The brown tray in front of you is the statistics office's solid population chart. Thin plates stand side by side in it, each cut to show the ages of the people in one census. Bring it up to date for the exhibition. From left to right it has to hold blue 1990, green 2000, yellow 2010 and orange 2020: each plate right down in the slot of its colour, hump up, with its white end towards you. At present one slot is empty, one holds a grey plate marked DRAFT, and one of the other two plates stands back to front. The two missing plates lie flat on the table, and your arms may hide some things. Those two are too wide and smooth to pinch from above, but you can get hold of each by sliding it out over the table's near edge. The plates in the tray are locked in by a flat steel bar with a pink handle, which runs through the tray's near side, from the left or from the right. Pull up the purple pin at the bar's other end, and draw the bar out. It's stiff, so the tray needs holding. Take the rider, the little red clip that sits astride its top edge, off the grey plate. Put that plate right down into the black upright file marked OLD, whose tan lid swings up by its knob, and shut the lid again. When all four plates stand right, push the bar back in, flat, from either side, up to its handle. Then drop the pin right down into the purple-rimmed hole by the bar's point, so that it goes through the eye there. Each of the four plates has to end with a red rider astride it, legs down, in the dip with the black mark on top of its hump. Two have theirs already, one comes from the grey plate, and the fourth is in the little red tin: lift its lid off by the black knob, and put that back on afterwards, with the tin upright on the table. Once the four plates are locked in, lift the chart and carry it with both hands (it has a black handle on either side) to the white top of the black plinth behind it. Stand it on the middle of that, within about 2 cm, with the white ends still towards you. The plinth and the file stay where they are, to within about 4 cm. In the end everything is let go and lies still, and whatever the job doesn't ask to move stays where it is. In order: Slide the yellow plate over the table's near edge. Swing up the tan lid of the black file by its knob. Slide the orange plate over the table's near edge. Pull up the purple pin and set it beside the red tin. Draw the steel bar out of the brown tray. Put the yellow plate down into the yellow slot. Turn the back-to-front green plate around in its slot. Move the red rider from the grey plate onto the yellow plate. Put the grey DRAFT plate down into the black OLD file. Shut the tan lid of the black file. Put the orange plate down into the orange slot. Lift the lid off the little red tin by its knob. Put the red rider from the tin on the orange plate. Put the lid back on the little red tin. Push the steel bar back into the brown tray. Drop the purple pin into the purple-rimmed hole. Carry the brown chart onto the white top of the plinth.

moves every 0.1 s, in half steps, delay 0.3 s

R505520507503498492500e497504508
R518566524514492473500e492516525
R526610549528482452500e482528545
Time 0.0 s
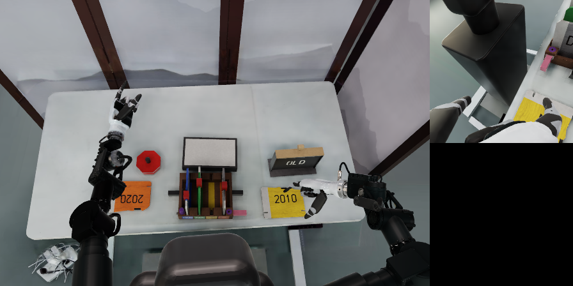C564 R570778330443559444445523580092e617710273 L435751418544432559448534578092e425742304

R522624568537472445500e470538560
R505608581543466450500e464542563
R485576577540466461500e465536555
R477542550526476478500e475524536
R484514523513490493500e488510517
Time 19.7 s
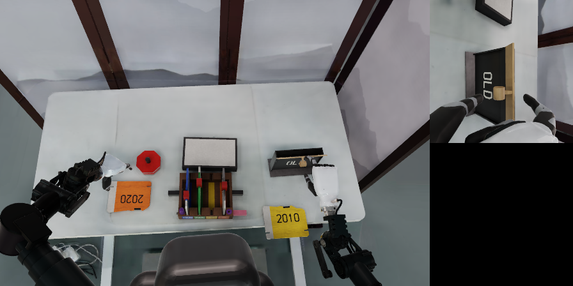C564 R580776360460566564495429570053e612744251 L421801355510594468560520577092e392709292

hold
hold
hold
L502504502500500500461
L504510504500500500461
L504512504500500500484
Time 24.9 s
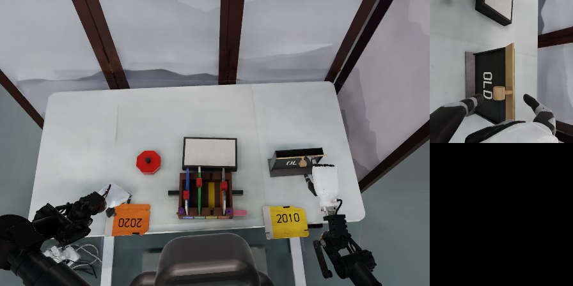C564 R580776360460566564495429570053e612744251 L424814334507594468561521576053e387711285

L499502486
L499502488
L499502486
L500502482
L500502482
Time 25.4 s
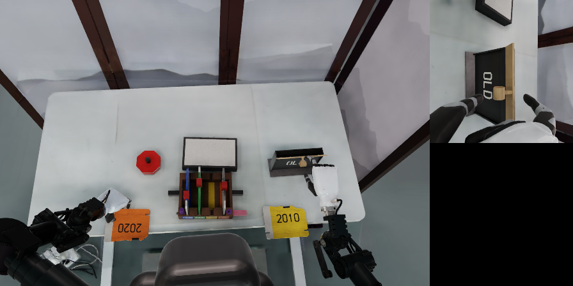C564 R580776360460566564495429570053e612744251 L424814330507595468561521576053e386711283

L502502482
L501502488
L501502494
hold
hold
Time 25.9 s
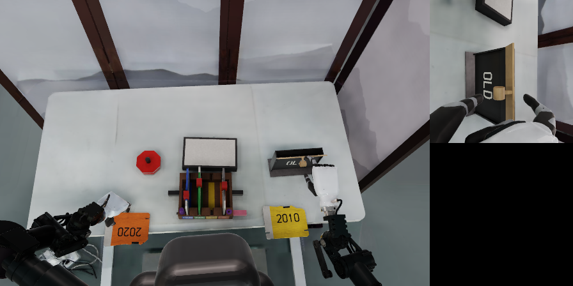C564 R580776360460566564495429570053e612744251 L424814326507594468561521576053e385710282

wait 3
L499464506
L499430512
L498442518
L499476514
L500496504
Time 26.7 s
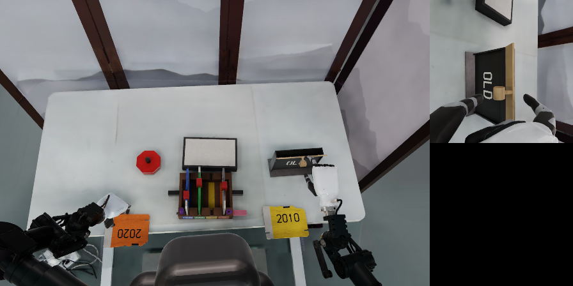C564 R580776360460566564495429570053e612744251 L424810325507594466561523576053e384709281

hold
L514500499499498494500e500504500
L549504492496494480500e500516504
L590508482491488461500e501534506
L625506473487480443500e501552506
L641498473482470432500e502566502
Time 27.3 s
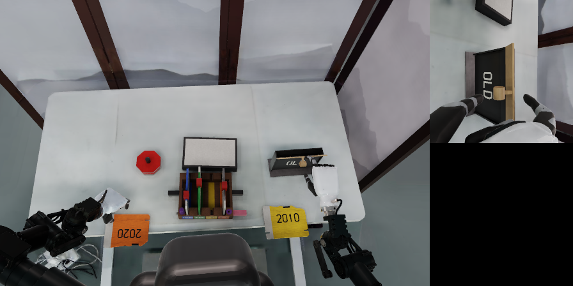C564 R580776360460566564495429570053e612744251 L427805327511594468561519577053e383707278

L639488478481462426500e503576494
L620478489481456426500e503582484
L590474502480450430500e504582474
L557478511480448438500e505576468
L529488515480450450500e505564466
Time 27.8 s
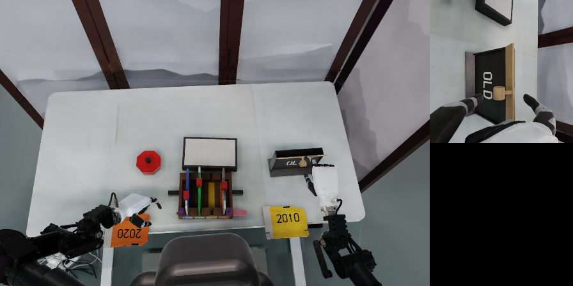C564 R580776360460566564495429570053e612744251 L458801326567568471543497590053e383720278

L507496515485460465500e505550468
L501502506490476479500e504530478
L500506498495490493500e503514490
hold
hold
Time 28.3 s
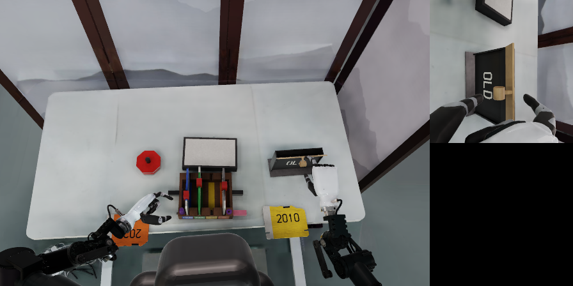C564 R580776360460566564495429570053e612744251 L468795331596528499501499600053e384735271

hold
hold
L508504501500500498479
L516512501500500500479
L520516502500500500492
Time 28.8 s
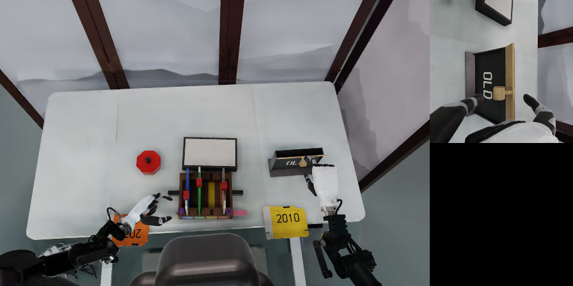C564 R580776360460566564495429570053e612744251 L468796330596526501499500600053e385737270

L520516500
L520516500e513530493
L520518500e513532489
L521522494
L520520496
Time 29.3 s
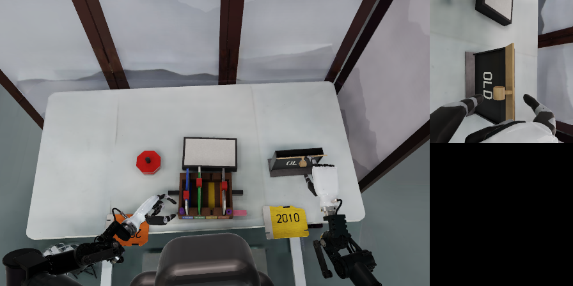C564 R580776360460566564495429570053e612744251 L472798331597526502499499600033e387740272

L520516500
L520516500
L512510499500500500485e511520491
L504504500500500500485e505514486
L498506496498500500494
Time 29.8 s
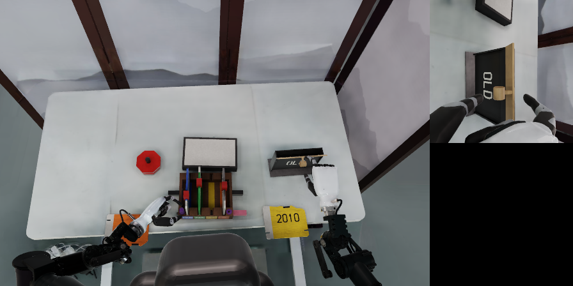C564 R580776360460566564495429570053e612744251 L477802331597526502498500600033e390746271

L500504498
hold
hold
hold
L500502500500500500483
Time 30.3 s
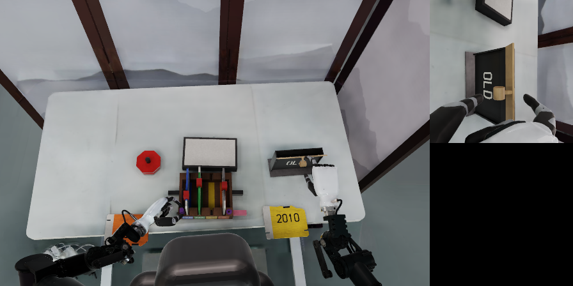C564 R580776360460566564495429570053e612744251 L478803331597526501499500600019e391748270

L500500500500500500483
L500500500500500500491
L500500500500500500491
L500500500500500500491
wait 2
L500490500
L500478500
L500472500
L498472502
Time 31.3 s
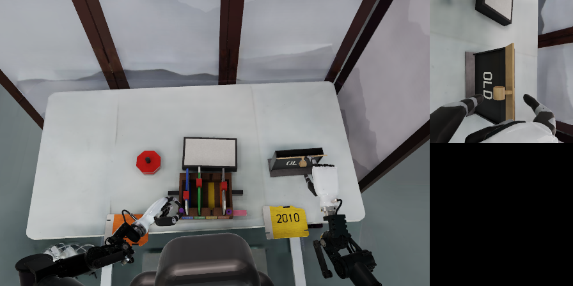C564 R580776360460566564495429570053e612744251 L478803331597526501498500600014e391748270

L494462501e487490485
L490454501e484486480
L470454495503500508491
L454452496507504515491
L466466503512506523491
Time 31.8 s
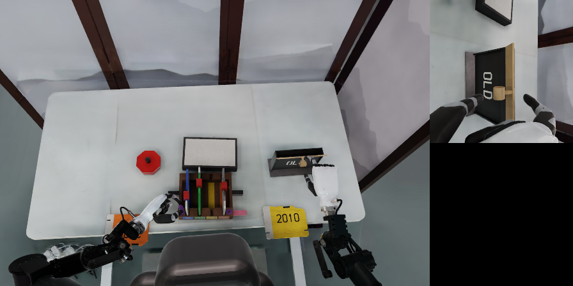C564 R580776360460566564495429570053e612744251 L478795331597525501499500600014e389745269

L484488505515506532491
L500492502515508530491
L502490502515508530491e503500510
L502492502511504517491e504506502
L504498496
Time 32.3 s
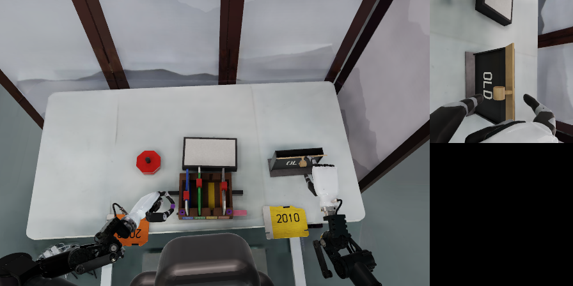C564 R580776360460566564495429570053e612744251 L472788330590543500504492600014e384737268

hold
hold
hold
L500504502500502502491e502500502
L500512504503508510491e503502506
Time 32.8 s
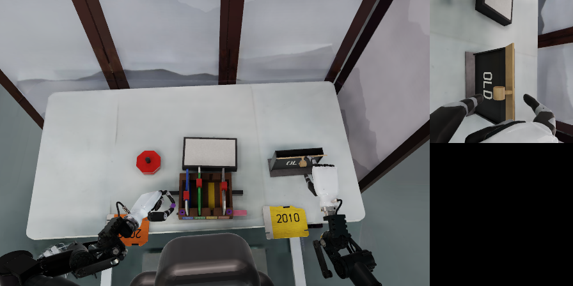C564 R580776360460566564495429570053e612744251 L472787331585552500508487599014e385737270

L499522510510514519491e507504511
L495532516515518530491e509506517
L488544521519524538491e512508521
L481550528522526546491e514508523
L471556535523526552491e518508526
L460556543525526558491e518508528
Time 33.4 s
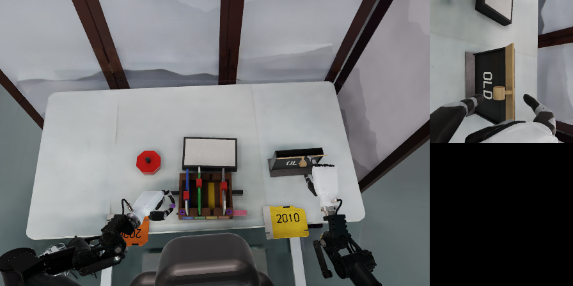C564 R580776360460566564495429570053e612744251 L471793332575566496522481596014e386738272

L449552552524524562491e520508528
L443544557524522562491e520506528
L438534561526518563491e520506528
L438520563525514558491e520504526
L446508559521512552491e518502524
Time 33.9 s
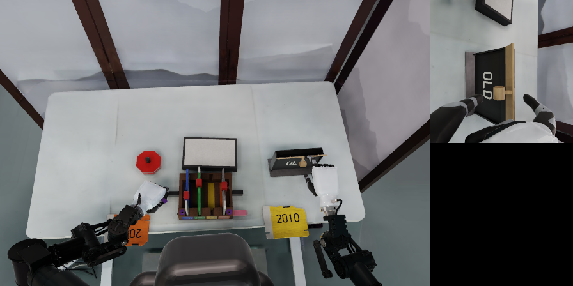C564 R580776360460566564495429570053e612744251 L460807342531595500554482582014e390740278

L453500552520508544491e514502519
L466496541515506532491e511502513
L480494524508504519491e507500509
L493496511503502506491e502498504
L500498504
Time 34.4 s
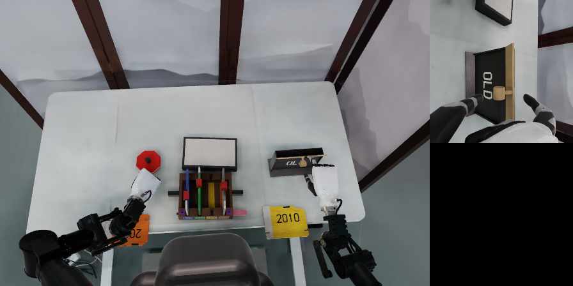C564 R580776360460566564495429570053e612744251 L445811356485597519568496573014e394741283

hold
hold
hold
L500506502
L500512500
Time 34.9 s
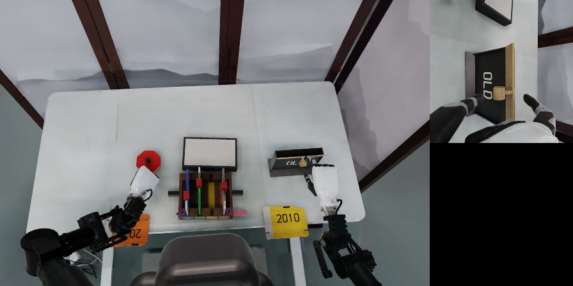C564 R580776360460566564495429570053e612744251 L444811358480596522570498572014e395741284

L500516500
L500518498
L500518498
L500518498
L500518498
L500518498
